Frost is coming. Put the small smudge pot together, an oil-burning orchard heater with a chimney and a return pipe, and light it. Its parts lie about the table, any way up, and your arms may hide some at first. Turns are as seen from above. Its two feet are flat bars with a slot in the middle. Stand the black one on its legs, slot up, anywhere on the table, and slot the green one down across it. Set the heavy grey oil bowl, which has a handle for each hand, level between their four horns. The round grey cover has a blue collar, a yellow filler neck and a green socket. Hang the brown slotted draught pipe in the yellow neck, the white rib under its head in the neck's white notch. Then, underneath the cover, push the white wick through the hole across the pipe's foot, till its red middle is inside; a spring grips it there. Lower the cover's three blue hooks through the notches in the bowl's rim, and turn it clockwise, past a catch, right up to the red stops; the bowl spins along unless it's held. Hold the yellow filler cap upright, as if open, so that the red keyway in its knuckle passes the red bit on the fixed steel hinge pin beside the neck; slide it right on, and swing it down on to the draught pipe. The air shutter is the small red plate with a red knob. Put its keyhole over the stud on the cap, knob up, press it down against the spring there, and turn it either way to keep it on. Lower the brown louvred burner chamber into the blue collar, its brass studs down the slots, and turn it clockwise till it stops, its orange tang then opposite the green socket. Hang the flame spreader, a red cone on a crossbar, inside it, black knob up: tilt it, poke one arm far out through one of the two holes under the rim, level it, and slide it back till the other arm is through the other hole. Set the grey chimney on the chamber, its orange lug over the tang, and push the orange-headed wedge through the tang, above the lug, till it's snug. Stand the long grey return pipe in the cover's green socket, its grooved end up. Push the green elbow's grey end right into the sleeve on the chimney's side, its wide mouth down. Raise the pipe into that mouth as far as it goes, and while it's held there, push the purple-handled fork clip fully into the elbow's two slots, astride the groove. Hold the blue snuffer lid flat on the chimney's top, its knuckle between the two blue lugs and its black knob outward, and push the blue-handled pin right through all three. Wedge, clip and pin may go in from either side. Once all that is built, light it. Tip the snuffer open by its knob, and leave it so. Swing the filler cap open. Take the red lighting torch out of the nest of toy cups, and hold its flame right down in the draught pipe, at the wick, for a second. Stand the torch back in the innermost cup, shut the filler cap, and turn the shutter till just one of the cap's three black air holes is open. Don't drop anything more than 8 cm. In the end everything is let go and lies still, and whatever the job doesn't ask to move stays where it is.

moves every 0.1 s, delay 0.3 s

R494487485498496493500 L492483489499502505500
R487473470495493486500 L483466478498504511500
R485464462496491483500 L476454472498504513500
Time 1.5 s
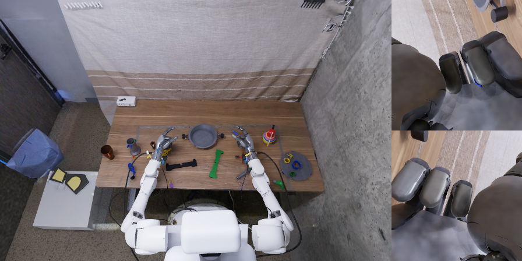C557 R555810443412486545465455418095e598792300 L461806438594490532475544586095e417790298

R483463460496490483500 L478454471498505514500
R489474465496492485500 L482463472498505513500
R494480470497493488500 L482470475498504512500
R497487474497494489500 L484476477498504511500
R502490473496494488500 L482480475498504512500
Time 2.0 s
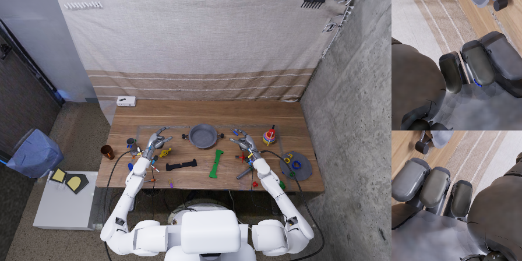C557 R550799429407512534464457417095e615782291 L453789428596508526473544586095e399778288

R505492472496493487500 L480484473498504513500
R506494475497494488500 L482488476498504512500
R510496475497494488500 L481492475497504512500
R514498471496494487500 L478495471496504513500
R513498477497495489500 L481496476497504511500e497491479
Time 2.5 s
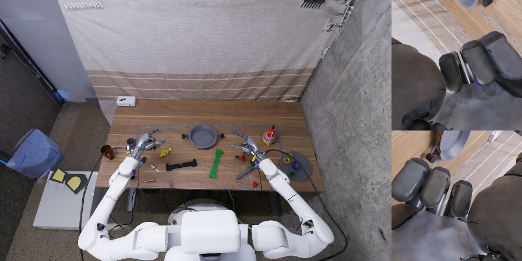C557 R551794415409534522464460416095e627767285 L444778415594529518471542586095e386760278

R516498477497495490500 L482498477498504511500e500498481
R521500474496494488500e503487480 L480498475498503512500
R522500477497495488500e501492481 L481498478498503511500
R523497479497496490500 L482501478498503510500
R526498477497495490500 L482503477498503511500
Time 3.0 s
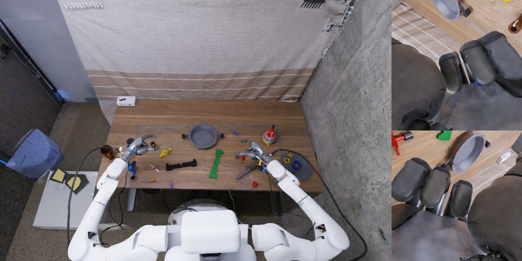C557 R558794402416553510465462414095e633754278 L435777402587549509469541586095e383752269

R529498476497495489500 L481504476497503511500
R518498486498498494500 L488501486498502506500
R519496488498498494500 L488503486499502506500
R525497482497496492500 L485508481498503509500
R531495481498496491500 L483509477498504511500
